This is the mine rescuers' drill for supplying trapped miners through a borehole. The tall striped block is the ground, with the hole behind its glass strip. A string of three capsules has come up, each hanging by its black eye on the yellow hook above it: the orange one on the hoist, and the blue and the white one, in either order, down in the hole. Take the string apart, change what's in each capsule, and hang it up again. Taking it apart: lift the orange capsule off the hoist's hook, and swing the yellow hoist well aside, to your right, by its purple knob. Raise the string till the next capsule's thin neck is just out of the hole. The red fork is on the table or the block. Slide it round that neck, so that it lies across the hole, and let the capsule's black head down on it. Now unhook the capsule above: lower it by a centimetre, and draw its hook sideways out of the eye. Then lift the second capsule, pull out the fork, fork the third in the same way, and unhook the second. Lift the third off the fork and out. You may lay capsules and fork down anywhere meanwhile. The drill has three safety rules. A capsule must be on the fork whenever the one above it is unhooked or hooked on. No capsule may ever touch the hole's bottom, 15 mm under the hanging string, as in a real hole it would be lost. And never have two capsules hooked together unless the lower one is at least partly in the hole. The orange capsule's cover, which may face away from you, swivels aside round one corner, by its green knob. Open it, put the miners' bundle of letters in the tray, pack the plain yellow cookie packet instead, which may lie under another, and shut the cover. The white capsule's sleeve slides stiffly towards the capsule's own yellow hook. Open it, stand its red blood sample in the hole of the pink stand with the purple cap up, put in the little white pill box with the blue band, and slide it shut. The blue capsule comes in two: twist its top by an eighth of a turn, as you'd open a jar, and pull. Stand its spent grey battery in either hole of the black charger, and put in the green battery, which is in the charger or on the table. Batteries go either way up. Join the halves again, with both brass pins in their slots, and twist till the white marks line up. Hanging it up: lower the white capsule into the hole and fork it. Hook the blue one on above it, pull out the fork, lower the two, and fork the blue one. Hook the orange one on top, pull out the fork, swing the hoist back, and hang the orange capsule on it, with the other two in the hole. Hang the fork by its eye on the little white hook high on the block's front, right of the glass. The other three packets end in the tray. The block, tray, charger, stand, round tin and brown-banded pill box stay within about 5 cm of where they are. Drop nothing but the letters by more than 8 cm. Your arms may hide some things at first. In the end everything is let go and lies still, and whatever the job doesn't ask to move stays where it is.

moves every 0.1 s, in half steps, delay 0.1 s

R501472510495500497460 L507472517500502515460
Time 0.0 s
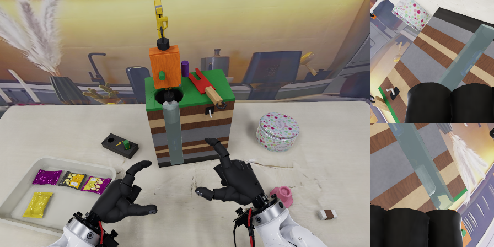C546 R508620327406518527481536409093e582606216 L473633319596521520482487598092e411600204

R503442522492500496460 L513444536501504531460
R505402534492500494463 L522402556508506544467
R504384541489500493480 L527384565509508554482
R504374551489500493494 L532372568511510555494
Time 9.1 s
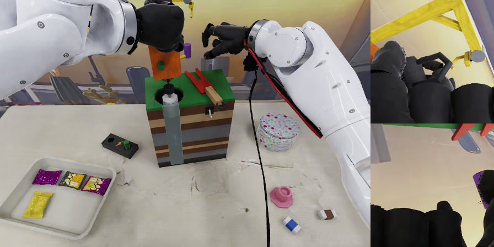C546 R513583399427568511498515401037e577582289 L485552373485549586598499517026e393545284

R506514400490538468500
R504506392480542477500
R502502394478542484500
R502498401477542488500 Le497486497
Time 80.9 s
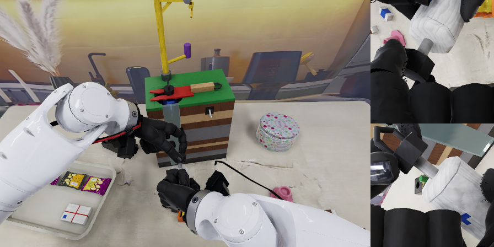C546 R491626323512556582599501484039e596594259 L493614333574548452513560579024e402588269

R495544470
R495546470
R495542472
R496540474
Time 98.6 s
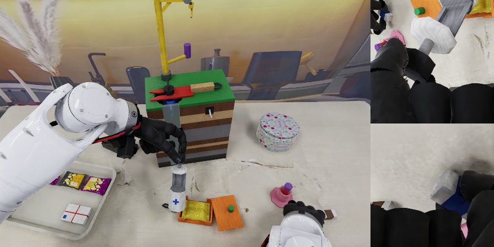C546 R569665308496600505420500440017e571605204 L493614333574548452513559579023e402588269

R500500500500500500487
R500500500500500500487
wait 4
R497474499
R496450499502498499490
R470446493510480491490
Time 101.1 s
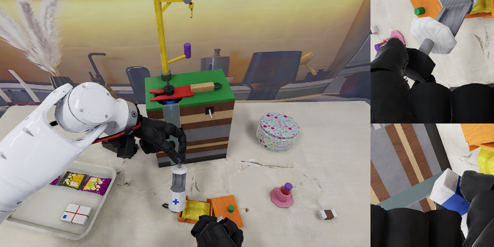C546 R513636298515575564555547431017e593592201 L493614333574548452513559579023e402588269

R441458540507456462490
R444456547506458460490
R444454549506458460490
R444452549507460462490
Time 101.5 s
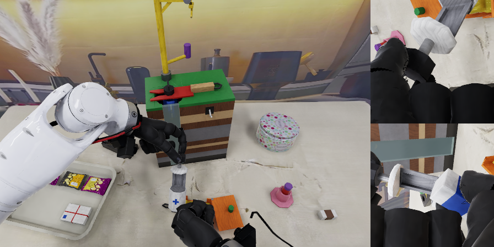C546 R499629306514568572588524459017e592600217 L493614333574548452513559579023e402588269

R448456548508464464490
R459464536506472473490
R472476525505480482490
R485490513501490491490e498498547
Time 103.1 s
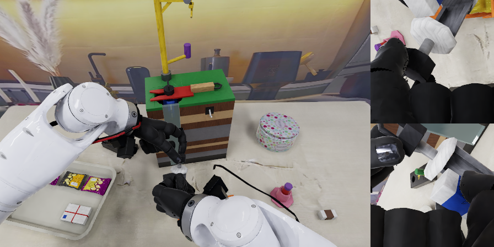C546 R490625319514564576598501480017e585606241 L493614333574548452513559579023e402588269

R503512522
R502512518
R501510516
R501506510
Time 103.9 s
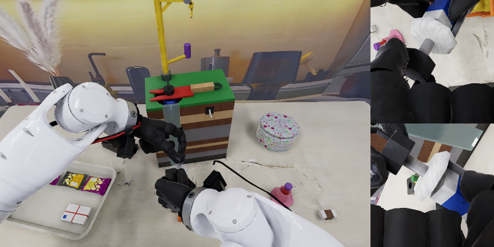C546 R490628323515564575598501479017e586605245 L492615333574548453512559580023e402588269

R503502503
R503502503
R503502503
R504502505
R503500503
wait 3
R503500503500500500540
R503500503500500500540
R501500502500500500527
R497500497500500500505 L499502504
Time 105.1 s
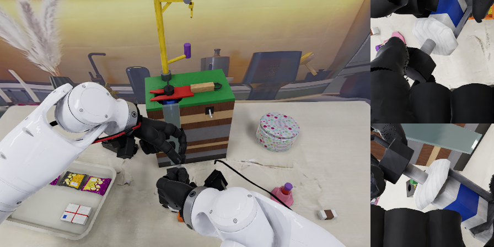C546 R491628324516564575598501478049e586605245 L493614332574548452513560579023e402588269

R497500497 L499502504
R494500495 L499502504
R494500495
R491486478
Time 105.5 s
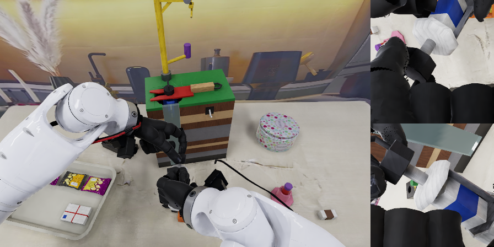C546 R491628324517563576598500478051e586605245 L493614333574548452513560579023e402588269

R488472462
R484494448506496500500
R486522442514492498500
R489544445511492496500e531484490
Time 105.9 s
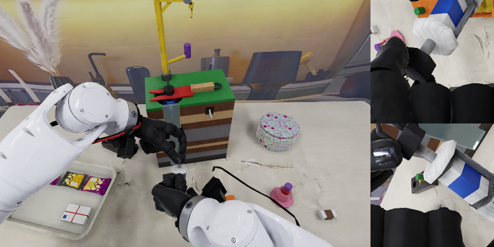C546 R489626317516560578598501479052e586606242 L493614333574548452513560579023e402588269

R491542457510494497500e523486501
R495524478507496496500
R497510490
hold
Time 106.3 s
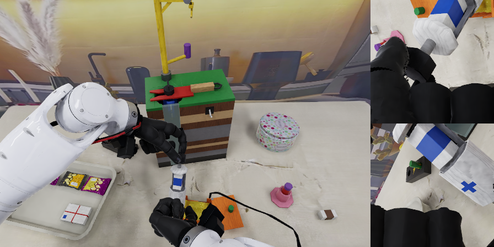C546 R488632310515555582598500482052e590603241 L493615333574548452513560579023e402588269

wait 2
R502506512
R503514522504500501500
R507518527504502501500
R507522527504502499500
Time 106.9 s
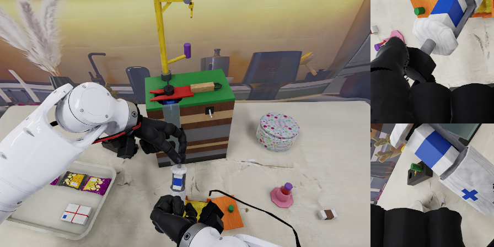C546 R488634313515553583598500482052e590603243 L493615333574548452513560579023e402588269

R504520526504502499500e501496523
R503516524504502499500e501494525
R502508512
R501504504
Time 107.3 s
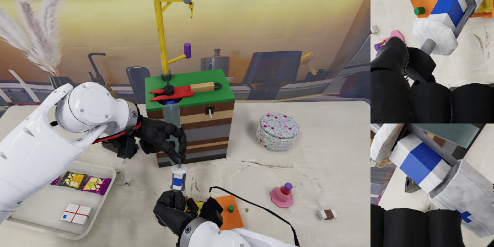C546 R489637318517551585598500481052e590603246 L493615333574548452513560579023e402588269

hold
hold
R500500500501500502460
R500500500501500502460
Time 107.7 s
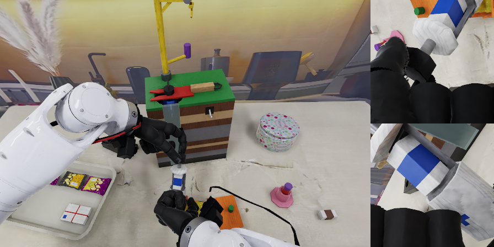C546 R489638318517551585598500481045e590603246 L493614333574548453513559579023e402588269

R499502498500500500465
R499502498500500500465
R500502500500500500465
R500502500
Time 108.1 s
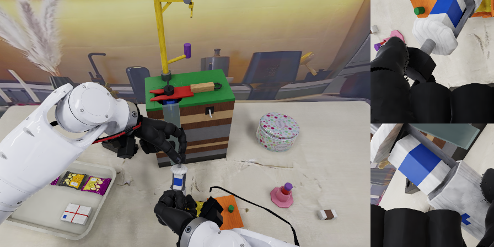C546 R489638318516550585598501481039e590603246 L493615333574548453513559579023e402588269

R501500497
R501500497
hold
R502486508
R503472516
R504458526
R505456528
R505460523
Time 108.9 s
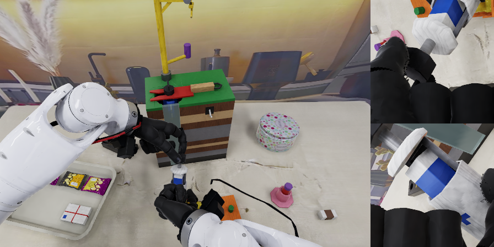C546 R490634320516551584598500481039e591602247 L493615333574548453513559579023e402588269

R504466520
R503472516
R502476514
R501484510
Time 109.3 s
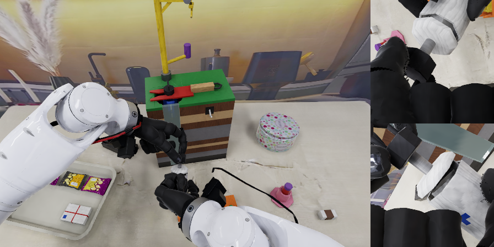C546 R490628324516551584598500481039e591602250 L493614333574548452513559579023e402588269

R500490506
R499494504
R499494504
R501494504
R501494504
R499496504
R499496504
R501494504
R501494504
R501494504
R501494504
R501494504
R501496504500500500523
R501496504500500500523
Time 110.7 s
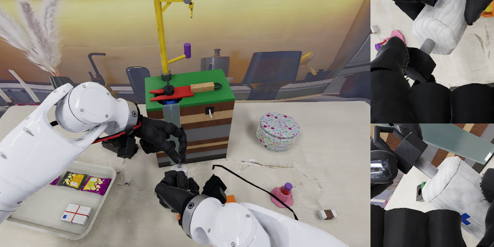C546 R491627324516551584598500481039e591601250 L493614333574548453513559579023e402588269

R501496504502500499519
R499506496
R498508494
R498508494
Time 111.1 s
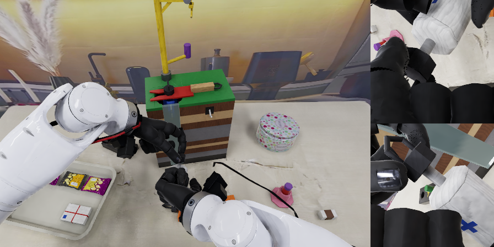C546 R491625325516550585598501481055e591601250 L492615333574548453512559579023e402588269

R498508494
R493494471
R490478449
R501460451486498515500
R521452468477498528500
R549444501472500538500
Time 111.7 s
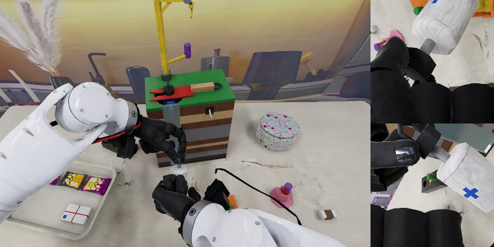C546 R491620317512557581598506481055e593600247 L492615333574548453512559579023e402588269

R560448517464498547500
R572446534466502546500 L485518492512502511490
R572448536466502544500 L470534486524506522490
R566450544463508543500 L455552476534510533490
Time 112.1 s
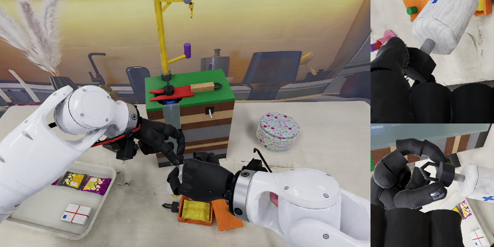C546 R501609319488577563592533478055e605591241 L490617332571555455510555583023e400588267

R563454554461514542500 L447560473542512541490
R550456564460518538500 L447564464543516543490
R542462575458524532500e482516531 L453562458540520542490
R525460586458530528500 L457558449538524540490
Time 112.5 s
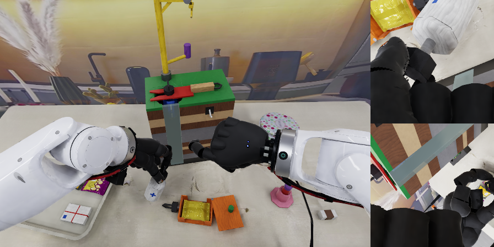C546 R512600330468586540576548456055e608588242 L479629328546584472505529595023e391584260

R516464591457534522500 L459554442536528541490
R503464596457536518500 L461548435534532542490
R496468600457538511500 L465546429532534540490
R488470600457538509500 L468544426529536539490
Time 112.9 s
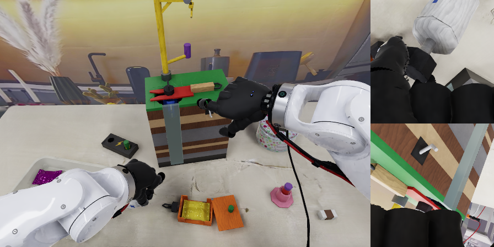C546 R515593348462591519553538424055e599592256 L470639318513599493519505598023e385579252

R484470602456538508500 L469544422527538540490
R483474600458536507500 L470542419525538540490
R484474595460536506500 L472542417523538539490
R489482571470528505500 L470542417523538539490
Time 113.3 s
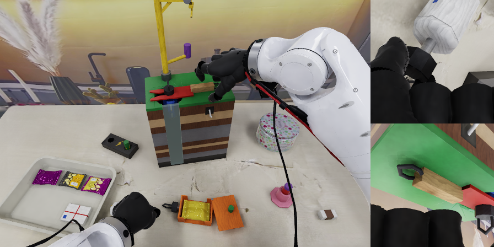C546 R513589368461592501527512404055e584590278 L463646304485597517546492588023e381576246

R490486549480518504500 L465542417523538541490
R497498524488508502500 L468540424520532538490e494500460
R496498508 L471538436517528533490e497502465
L479538459509518520490
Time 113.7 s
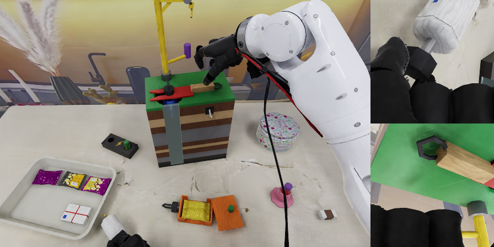C546 R512586377458591494516501401055e577584287 L458653290467585541569493572023e379576239

L484540476504508511490
L496534493504504505490
L499534496
L498518501
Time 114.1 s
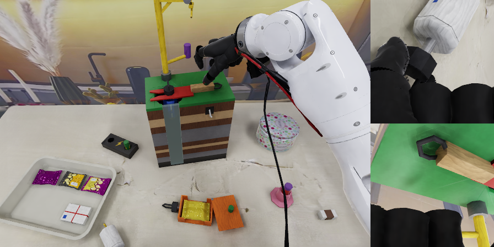C546 R511586377458591493516500401055e577584287 L455660286464581545574496567023e380577237

L496506501
hold
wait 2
L499500503500500500520
L499500503500500500520
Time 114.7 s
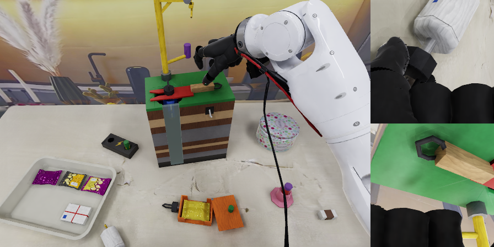C546 R511586377458591493516500401055e577584287 L455662286464581545574496567023e381578237

L499500503500500500513
hold
hold
hold
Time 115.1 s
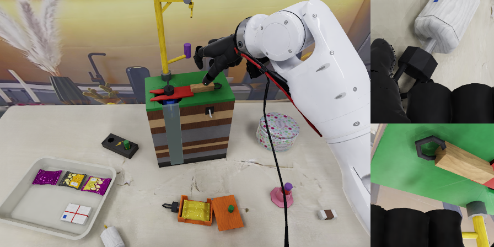C546 R511586377458591493516500401055e577584287 L455662285464582545574496567037e381578237

hold
L510476491
L520452477
L516430499500496481500
L506420532499494463500
L492408574501492451500
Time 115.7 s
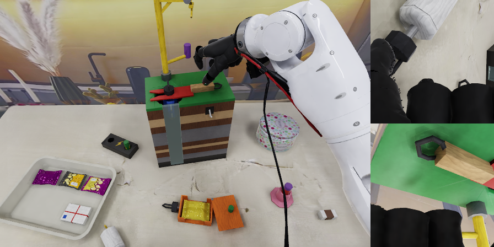C546 R511586377458591493516500401056e576584287 L458652285470585544572490568037e378573236

L487402592503490444500
L480400603507488443500
L481400600507490443500
L479402601505490444500
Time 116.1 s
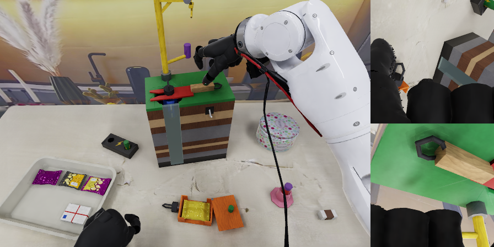C546 R511586377458591493516500401056e576584287 L455634302504591542556463574037e372554235

L480404603505488444500
L486406603502488447500
L490408602498488446500
L500410605494488447500
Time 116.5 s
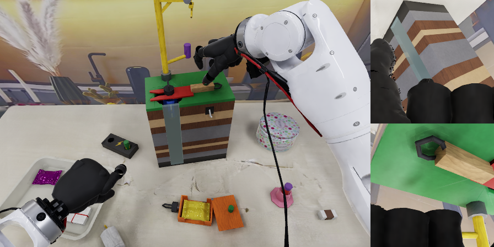C546 R511586377458591493516500401056e576584287 L452615321538582543529446579037e371547235

L506414607490488449500
L524418608482488451500
L532424609475488455500
L555436607466490460500
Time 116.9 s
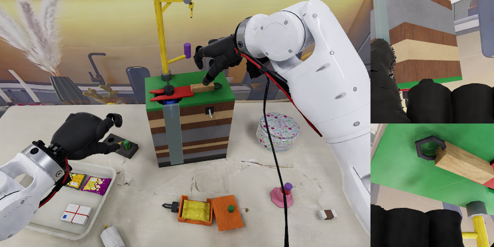C546 R511586377458591493516500401056e576584287 L455600343563568538500452588037e373553241

L567446605458492467500e542584587
L573452599456496472500e557580600
L566454595456494474500
L549466575467496481500
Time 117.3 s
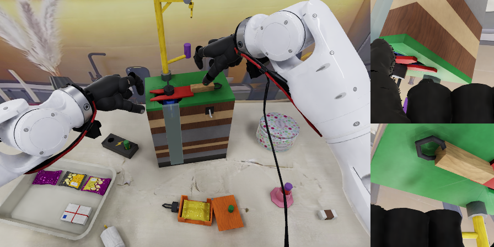C546 R511586377458591493516500401056e576584287 L469591362576562519487485598037e381566258

L534474554479496486500
L513490527488496495500
L504494507
hold
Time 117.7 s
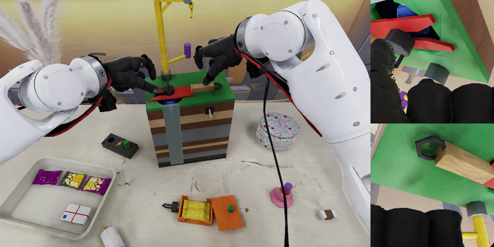C546 R511586377458591493516500401056e576584287 L475587371581558513484500599037e388570270

hold
hold
R494514500500500500475 L515510502
R489528497500500500475 L528520504
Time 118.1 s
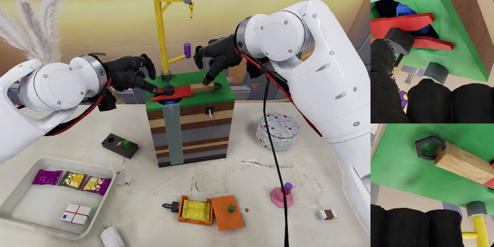C546 R511586377458591493516500401049e576585287 L475587372581558513484500599037e389570271

R486538496500500500492 L537526503
R484536497 L535528504
R484532497 L532526502
R486530496 L530526501
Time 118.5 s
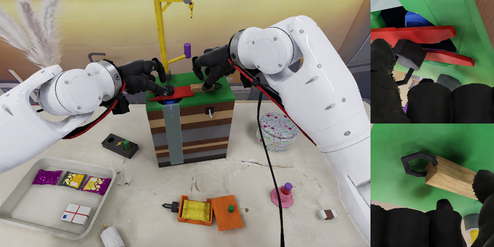C546 R508593377458591494516501401032e576587285 L482591372581558513484500599037e392572273

R493520498 L517516501
R497508499 L506510498
L498504501
L498504501
